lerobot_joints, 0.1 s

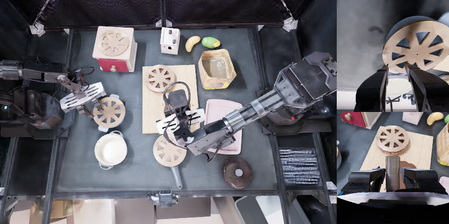R joints 24 18 3 -49 83 112, -30 -34 152, 72 21 -66, 28 -96 1, 24. L joints 12 -27 55 -18 56 -95, -21 255 90, -23 -17 -96, 42 -90 6, 25. Camera -282 -15 874, 32 0 -95, -2 -100 -1
{"right_j1.pos": 24.3, "right_j2.pos": 17.7, "right_j3.pos": 3.0, "right_j4.pos": -49.0, "right_j5.pos": 82.5, "right_j6.pos": 111.9, "right_grip.pos": 41, "left_j1.pos": 11.6, "left_j2.pos": -27.1, "left_j3.pos": 55.1, "left_j4.pos": -17.7, "left_j5.pos": 55.7, "left_j6.pos": -95.0, "left_grip.pos": 43}

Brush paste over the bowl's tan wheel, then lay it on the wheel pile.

{"right_j1.pos": 24.3, "right_j2.pos": 17.7, "right_j3.pos": 3.0, "right_j4.pos": -49.0, "right_j5.pos": 82.5, "right_j6.pos": 111.9, "right_grip.pos": 0, "left_j1.pos": 10.5, "left_j2.pos": -26.1, "left_j3.pos": 56.4, "left_j4.pos": -17.8, "left_j5.pos": 54.3, "left_j6.pos": -94.7, "left_grip.pos": 42}
